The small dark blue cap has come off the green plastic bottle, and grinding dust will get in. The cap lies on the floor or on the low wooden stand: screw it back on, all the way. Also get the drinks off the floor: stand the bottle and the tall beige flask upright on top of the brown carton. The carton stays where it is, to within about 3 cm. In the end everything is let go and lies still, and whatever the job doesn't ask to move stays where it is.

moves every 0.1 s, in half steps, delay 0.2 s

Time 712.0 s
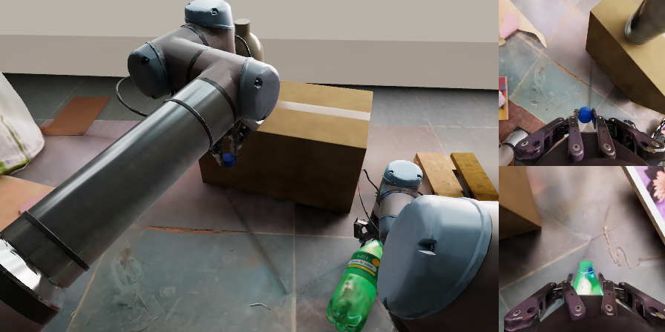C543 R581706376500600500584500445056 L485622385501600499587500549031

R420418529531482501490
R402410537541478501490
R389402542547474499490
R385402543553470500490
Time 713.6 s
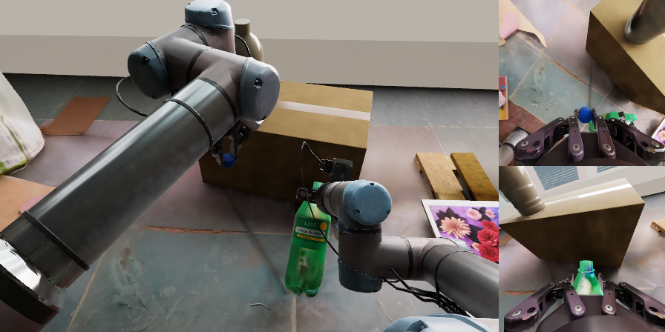C543 R535663395484569571597524499056 L485622385501600499587500549031

R427442521557466499490
R437450519557466499490
R442454515557468499490
R457466510557468499490
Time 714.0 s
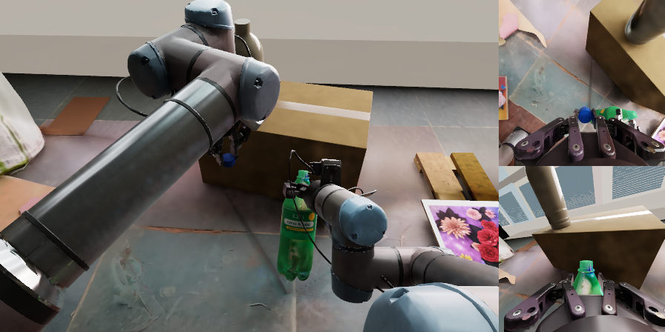C543 R526655398473550582596522518056 L485622385501600499587500549031

R471478507558468501490
R482488502557468499490
R489494498557468499490
R493498496555470499490
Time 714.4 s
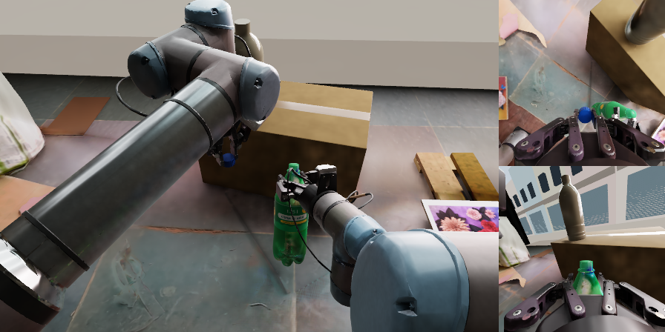C543 R521650400461529587592516535056 L485622385501600499587500549031

R497498495551472498490
R497500495545476500490
R499502494537480500490
R499504496527486500490
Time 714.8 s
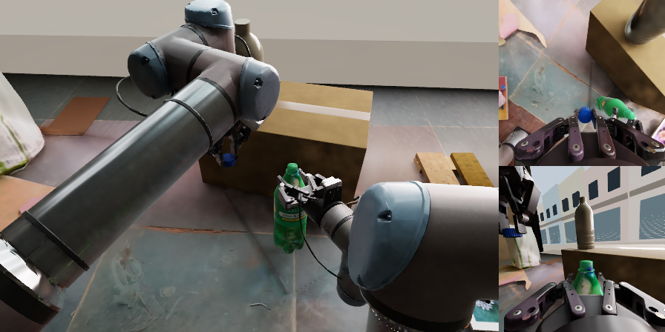C543 R520649400451509586587506549056 L485622385501600499587500549031

R499504496516492500490
R500504498508496500490
R500504498
hold
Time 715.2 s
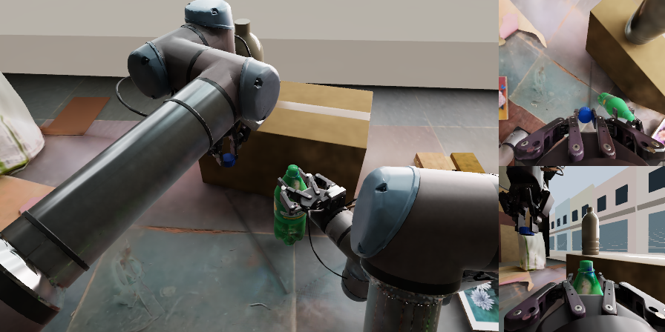C543 R520649400446501584584501554056 L485622385501600499587500549031

hold
hold
hold
hold
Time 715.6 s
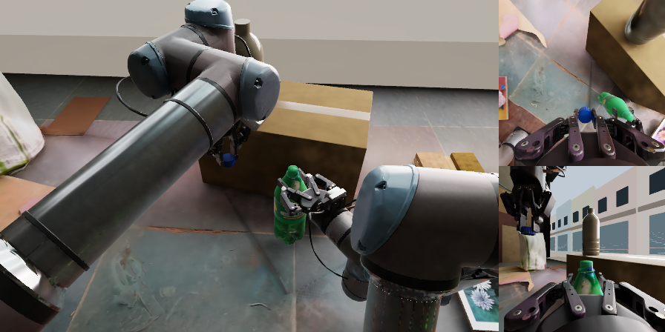C543 R520650399446500584584501554056 L485622385501600499587500549031

hold
R500502500
R500504500
R500506500
R500506500
R500506500
R500506500
R500506500
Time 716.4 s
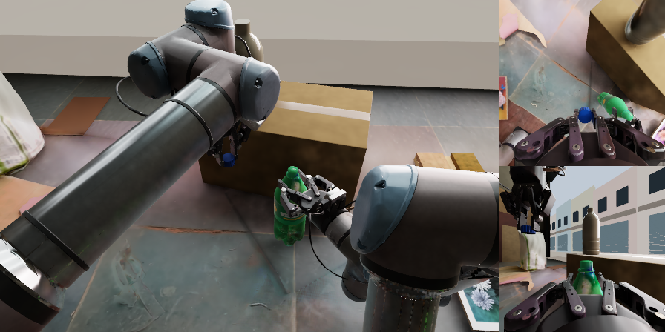C543 R520650399446500584584501554056 L485622385501600499587500549031

R500506500
R500506500
R500504500
R500506500
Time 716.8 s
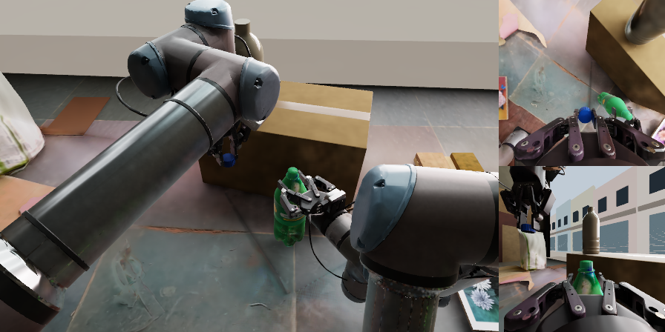C543 R520651399446500584584501554056 L485622385501600499587500549031

R500506500
R500506500
R500506500
R500506500
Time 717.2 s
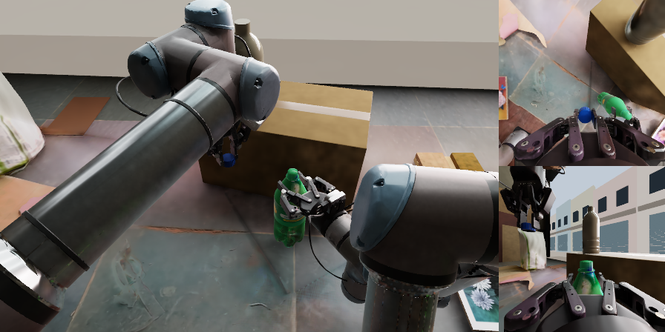C543 R520652399446500584584501554056 L485622385501600499587500549031

R500500500
hold
R500498500
R500496500
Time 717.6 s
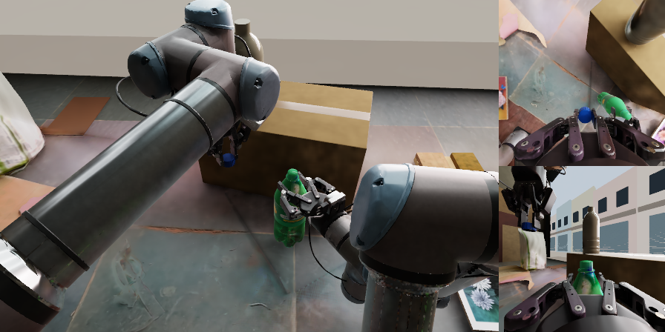C543 R520652399446500584584500554056 L485622385501600499587500549031

R500494500
R500492500
R500492500
R500496500
hold
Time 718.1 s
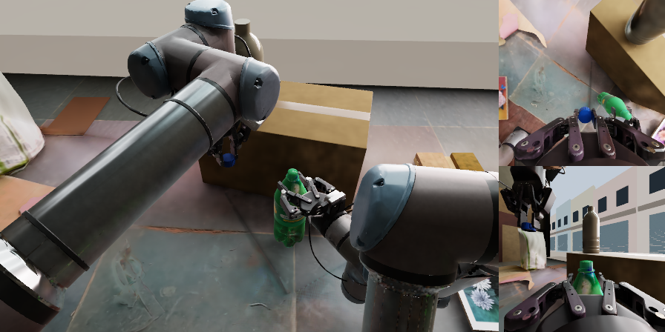C543 R520652399446500584584501554056 L485622385501600499587500549031

R500502500
hold
hold
hold
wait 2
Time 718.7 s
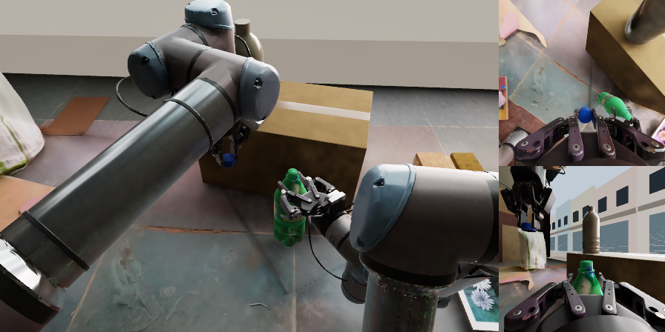C543 R520652399446500584584501554056 L485622385501600499587500549031

hold
L545514518500498502490
L647550550502494501490
L752590569505490503490
L732584561505490503490
L729588550505490503490
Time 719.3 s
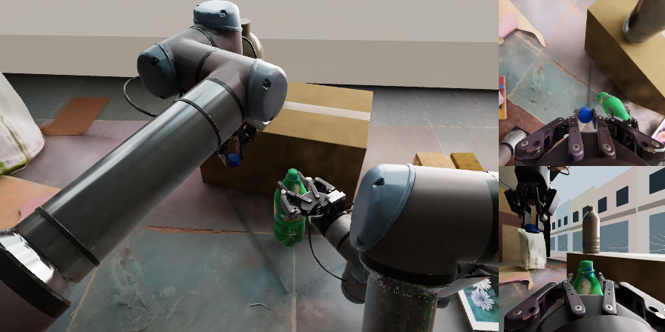C543 R520652399446500584584501554056 L494625389500600499586501551031

L657562529502494501490
L603540517
L558522509
L528510504
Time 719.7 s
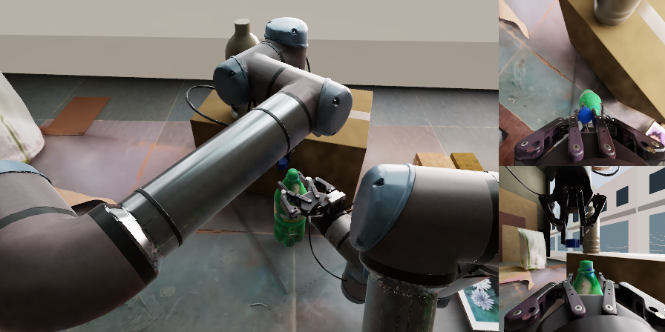C543 R520652399446500584584501554056 L519635394499600500584501554031

L513504503
L507502503
L504500501
hold
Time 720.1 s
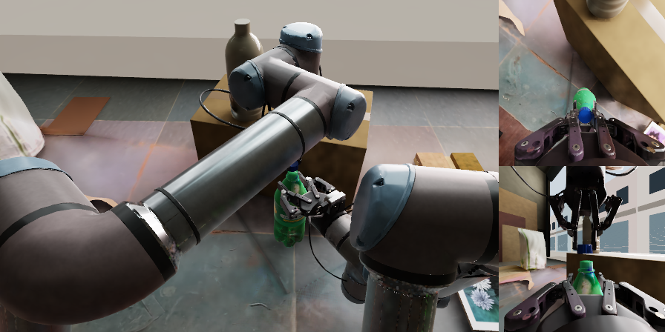C543 R520652399446500584584501554056 L523637395499600500584501554031

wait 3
L498500500
L498502500
L498504500
L498506500
L498508499
L498508499
L498508499
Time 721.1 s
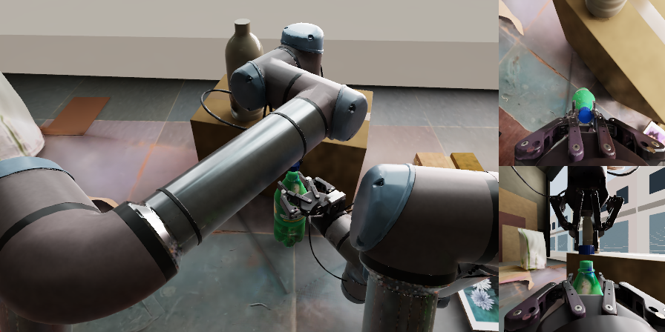C543 R520652399446500584584501554056 L523637395499600500584500554031

L498506500
L498506500
L498506500
L498506500
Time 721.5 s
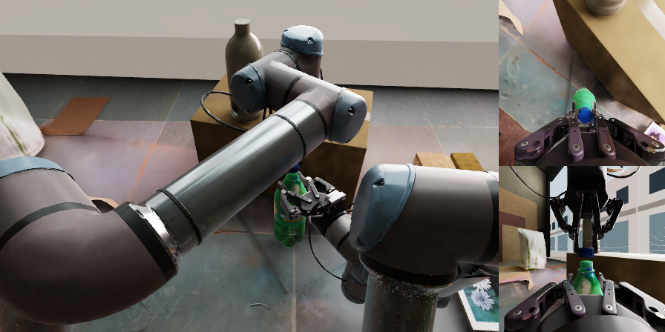C543 R520652399446500584584501554056 L523638395499600500584501554031

L498508500
L498508500
L498506500
L498506500
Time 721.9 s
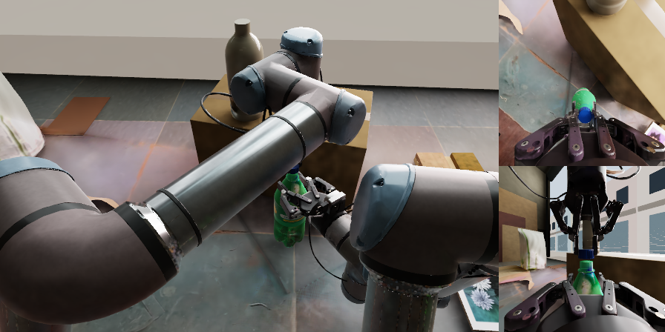C543 R520652399446500584584501554056 L523639395499600500584501554031

L498506499
L500506498
L500508498
L500506498
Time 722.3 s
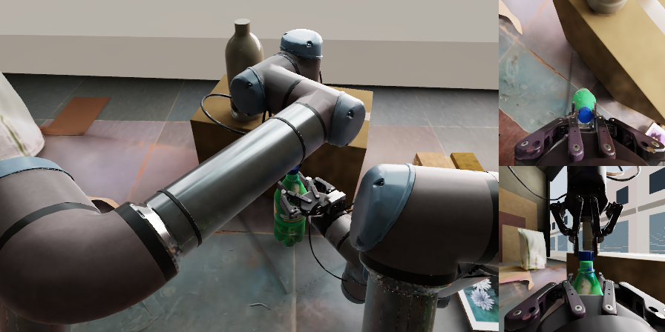C543 R520652399446500584584501554056 L523640395499600500584501554031

L500508500
L498506499
L498508500
L498508500
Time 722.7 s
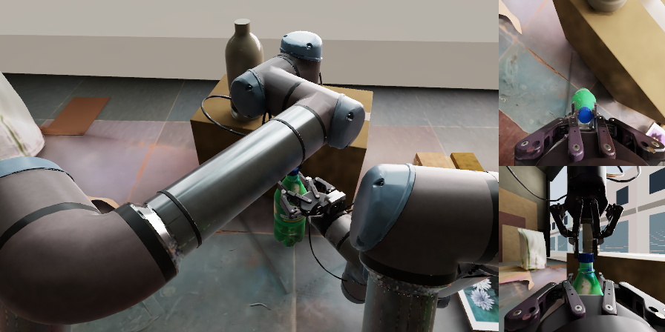C543 R520652399446500584584501554056 L523641395499600500584500554031

L498508500
L498508500
L498508500
L498508500
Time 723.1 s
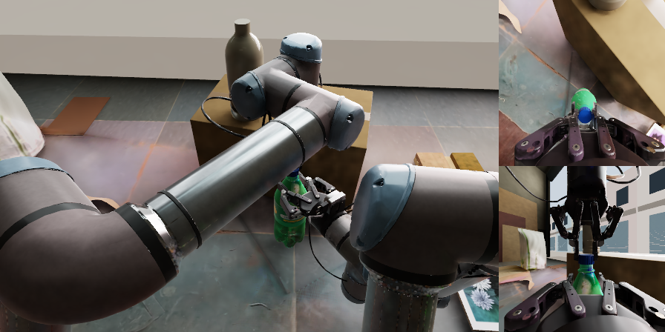C543 R520652399446500584584501554056 L523642395499600500584500554031

L498508500
L498508500
L498510500
L498510499
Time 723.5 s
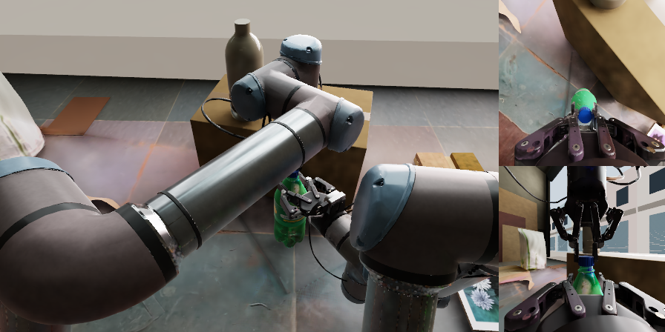C543 R520652399446500584584501554056 L523642395499600500584500554031

L500500500
hold
L500498500
hold
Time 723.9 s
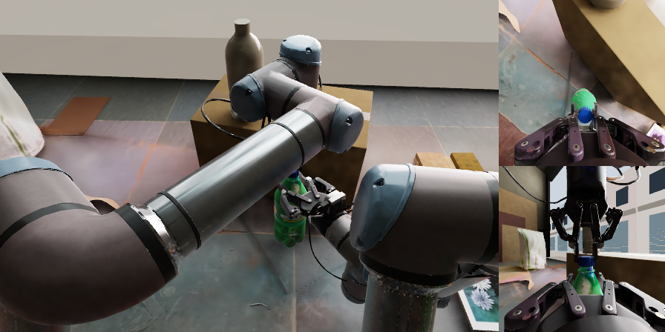C543 R520652399446500584584501554056 L523642395500600501584500554031

hold
L500500500500512500490
L500502500500522500490
L500504500500534500490
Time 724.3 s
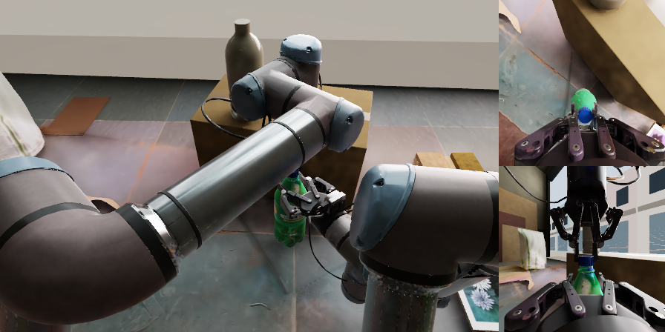C543 R520652399446500584584501554056 L523642395499600501584500554031

L500506500500540500490
L500506500500544500490
L500506500500546500490
L500506500500548500490
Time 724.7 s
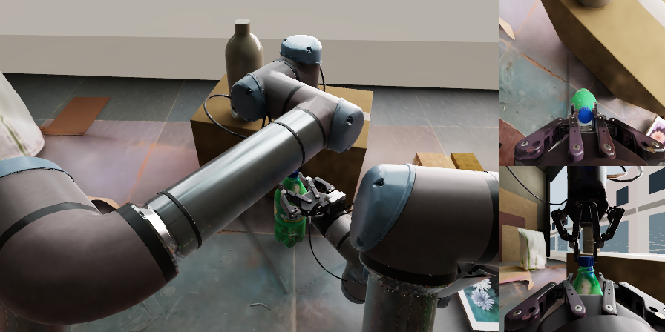C543 R520652399446500584584501554056 L523642395499600501591500541031

L500504500500548500490
L500504500500548500490
L500504500500548500490
L500504500500548500490
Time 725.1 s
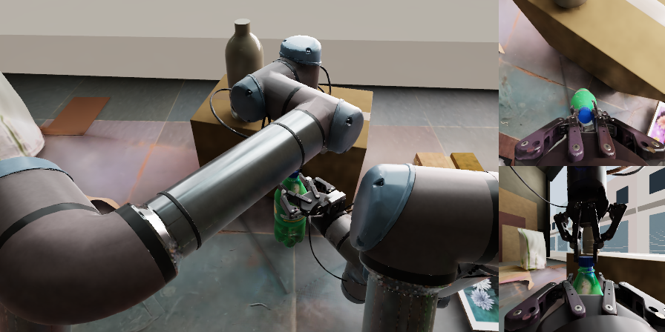C543 R520652399446500584584501554056 L523642395500600501597500522031

L500502498500548500490
L500502498500548500490
L500502498500548500490
L500502498500548500490
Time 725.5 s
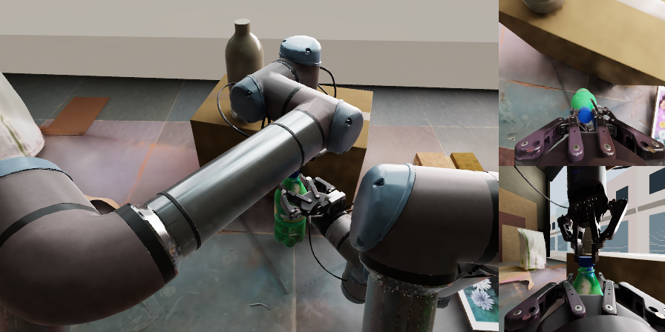C543 R520652399446500584584501554056 L523642395500600501600500505031

L500502498498548500490
L500502498498546500490
L500502498498546500490
L500502498498546500490
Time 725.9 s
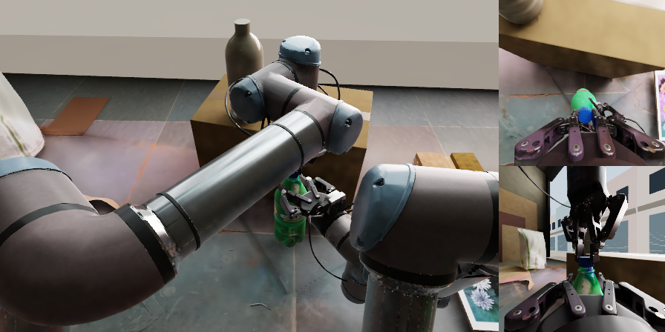C543 R520652399446500584584501554056 L523643395500600501598500482031

L500502500500548500490
L500502500500548500490
L500504500500548500490
L500504500500548500490
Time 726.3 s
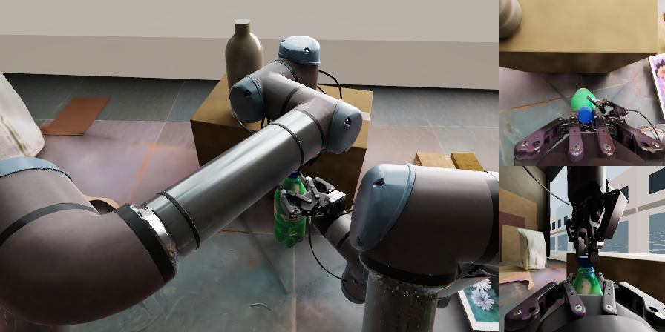C543 R520652399446500584584501554056 L523642395500600501593500464031

L500506500500548500490
L500506500500548500490
L500504498500548500490
L500504498498548500490
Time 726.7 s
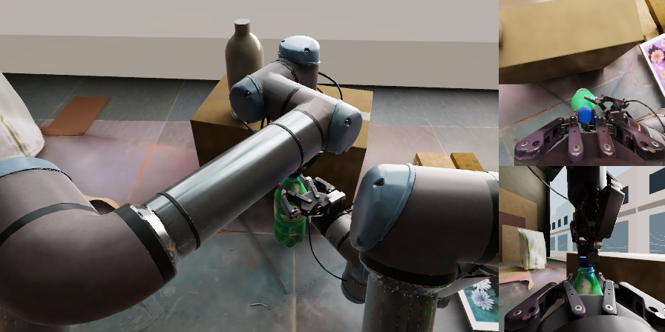C543 R520652399446500584584501554056 L523643395500600501585500448031

L500504498498548500490
L498504499498546500490
L498504499498546500490
L500502500500546500490
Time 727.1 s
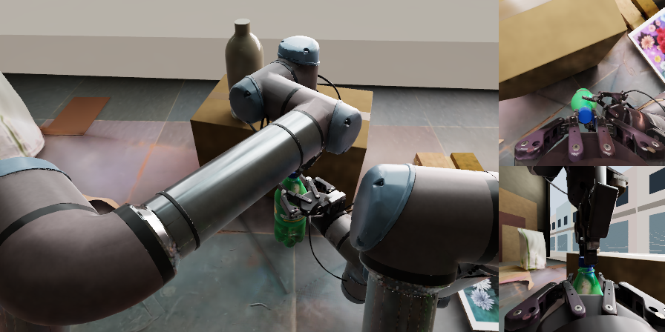C543 R520652399446500584584501554056 L523643395501600501571500430031

L500502500500548500490
L500504500500548500490
L500506500500548500490
L500506500500548500490
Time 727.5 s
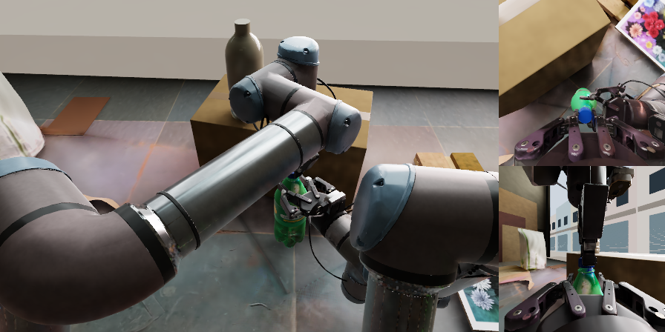C543 R520652399446500584584501554056 L523643395501600501556500417031

L500508500500548500490
L500508500500548500490
L500510500500548500490
L500510500498548500490
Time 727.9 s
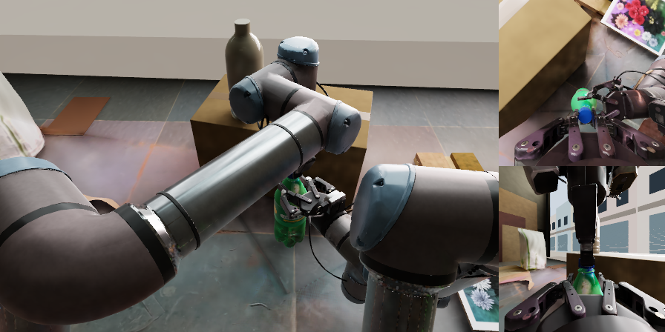C543 R520652399446500584584501554056 L524643395501600501541500409031

L500510500498546500490
L500508500498546500490
L498506499500546500490
L498506499500548500490
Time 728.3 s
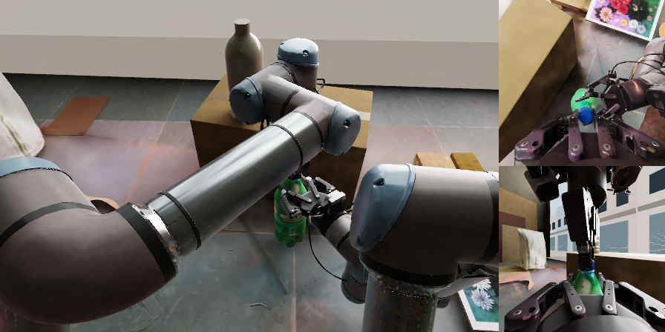C543 R520652399446500584584501554056 L524644395501600500520500402031

L498506499500548500490
L498506499500548500490
L498506499500548500490
L498504499498548500490
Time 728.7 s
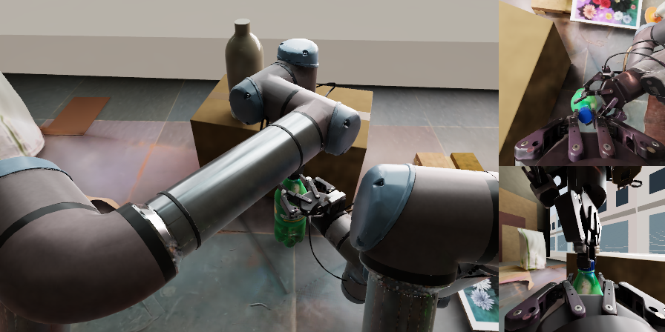C543 R520652399446500584584501554056 L524644395501600500500500400031

L498504499498548500490
L498504499499548502490
L498504500499548502490
L500504500500546502490
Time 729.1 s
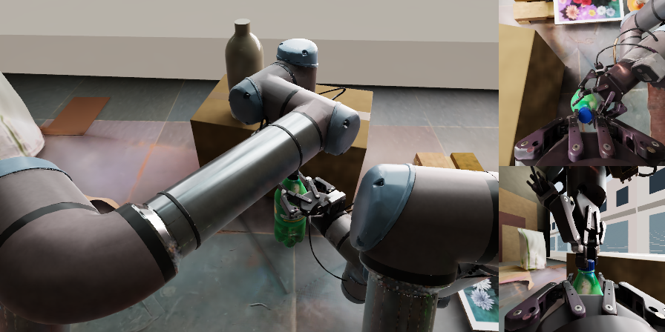C543 R520652399446500584584501554056 L524644395501600500480500402031

L500504500500546500490
L500504500500546500490
L498504500500548500490
L498504500500548500490
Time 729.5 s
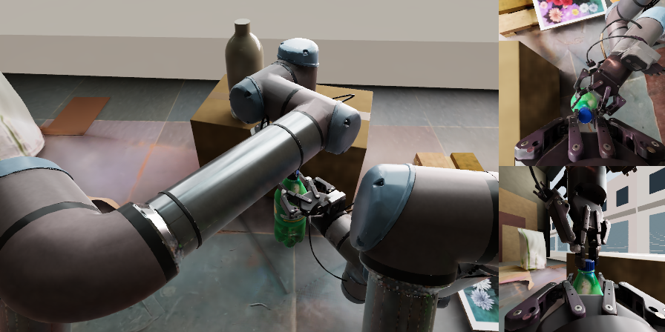C543 R520652399446500584584501554055 L524644395501600500463500407031

L498504500500548500490
L498504499500548500490
L498504499498548500490
L498504499498548500490
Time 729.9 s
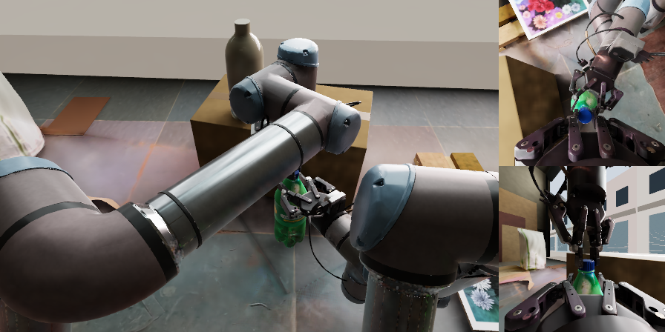C543 R520652399446500584584501554055 L524644395501600500445500416031

L498502499499548502490
L500502500500548502490
L500504500500548500490
L500504500500548500490
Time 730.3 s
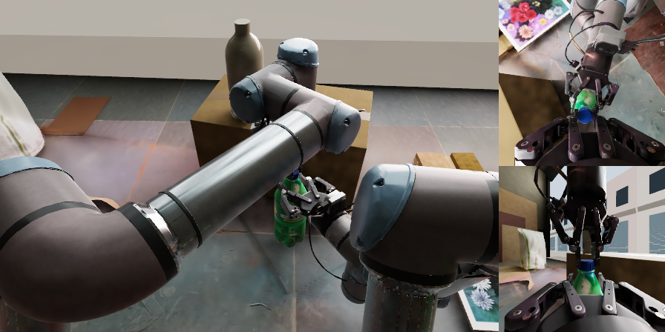C543 R520652399446500584584501554055 L523644395501600499428500431031

L500504500500548500490
L500504500500548500490
L500504500500548500490
L498504500500548500490
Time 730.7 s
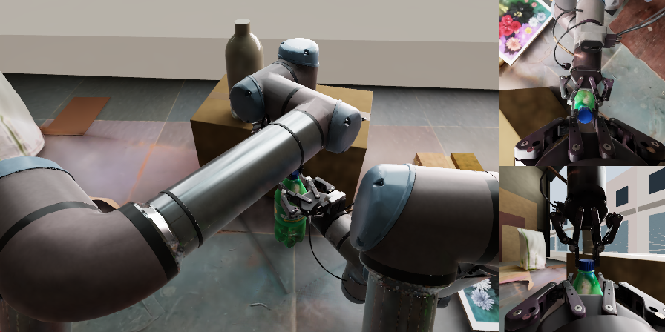C543 R520652399446500584584501554055 L523644395501600499416500446030

L498506500500548502490
L500500500500500500490
L500500500500500500490
L500500500500492500490
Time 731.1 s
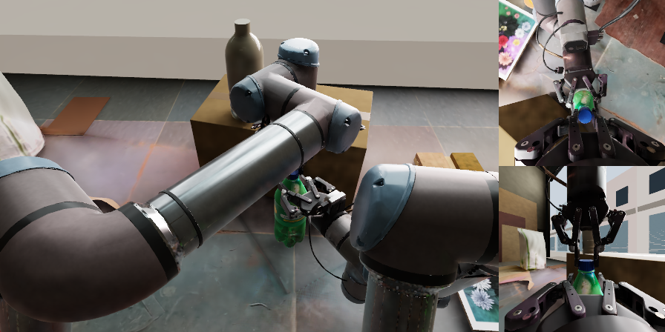C543 R520652399446500584584501554055 L523644395501600499407500463031

hold
hold
hold
L500500500500510500490
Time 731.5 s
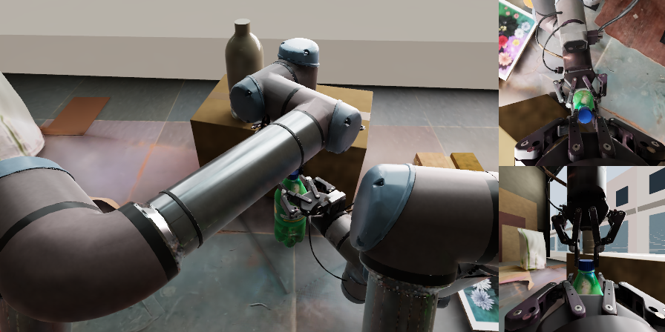C543 R520652399446500584584501554055 L523644395501600499408500460031

L500500500500522500490
L500502500500534500490
L500502500500542500490
L500500500500500500490
L500500500500500500490
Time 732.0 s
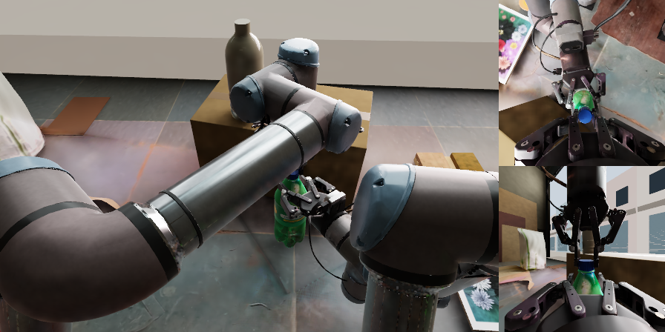C543 R520652399446500584584501554055 L523644395501600499406500466031

L500500500500492500490
hold
hold
hold
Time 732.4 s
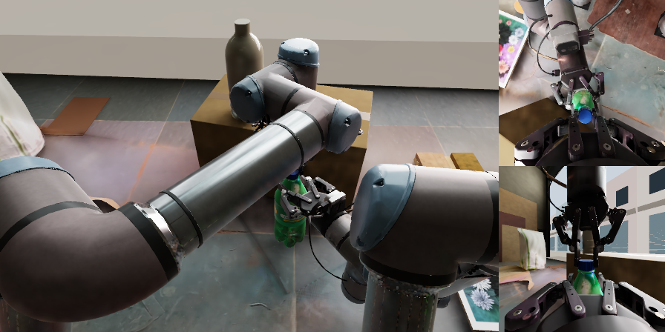C543 R520652399446500584584501554055 L523644395501600499405500469031

L500500500500500500539
L500500500500500500539
L500500500500500500539
L500498500500500500539
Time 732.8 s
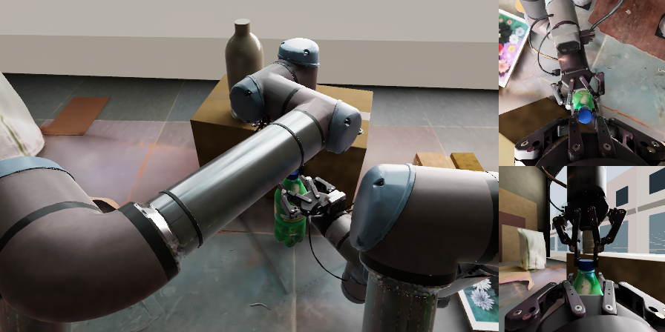C543 R520652399446500584584501554055 L523644395501600499405500468031

L494482501500500500537
L486464503500498500521
L469438507500494500508
L452418513500492500500
